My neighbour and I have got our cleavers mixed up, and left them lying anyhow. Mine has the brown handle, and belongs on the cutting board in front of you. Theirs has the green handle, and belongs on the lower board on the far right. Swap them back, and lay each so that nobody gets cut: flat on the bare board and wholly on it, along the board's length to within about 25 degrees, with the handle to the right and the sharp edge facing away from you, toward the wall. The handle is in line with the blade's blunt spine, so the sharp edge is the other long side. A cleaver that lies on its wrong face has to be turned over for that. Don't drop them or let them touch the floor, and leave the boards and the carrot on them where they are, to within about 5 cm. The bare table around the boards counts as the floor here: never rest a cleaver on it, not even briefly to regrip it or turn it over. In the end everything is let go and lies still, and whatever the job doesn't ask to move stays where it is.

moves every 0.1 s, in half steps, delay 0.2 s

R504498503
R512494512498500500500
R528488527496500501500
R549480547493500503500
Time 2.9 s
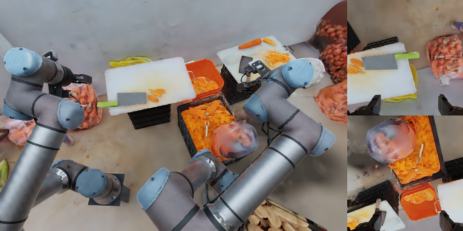C561 R587666375501588547400498505087 L402663383501587549400500501088

R570476570489500502500
R590476594487498504500
R610480619483498503500
R626492644481498503500
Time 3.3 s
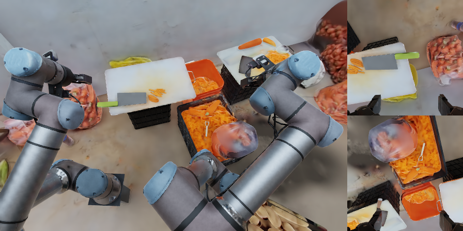C561 R592664380500590545400498505087 L402663383501587549400500501088

R641510667479498505500
R651534691477498504500
R656562710477498504500
R619558667482498501500
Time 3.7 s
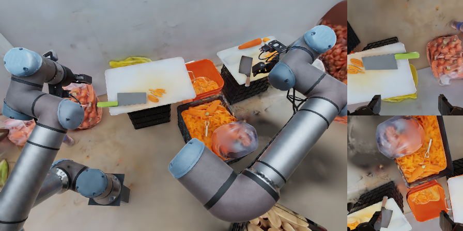C561 R609662399498593536400496504087 L402663383501587549400500501088

R619584679482498501500
R615612691480498501500
R591594653484498501500
R592626671482498501500
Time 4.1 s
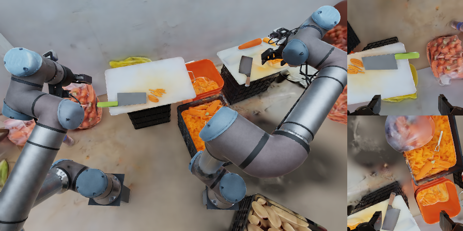C561 R623669418496596529400495504087 L402663383501587549400500501088

R590656683480496501500
R569632647484498499500
R567664659482496499500
R560692664480496499500
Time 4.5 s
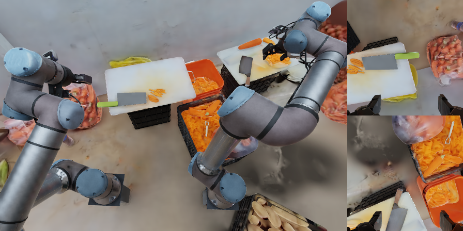C561 R636686442496598520400495503087 L402663383501587549400500501088

R546658629484498497500
R541686634484498497500
R533704633484498497500
R525726632482496497500
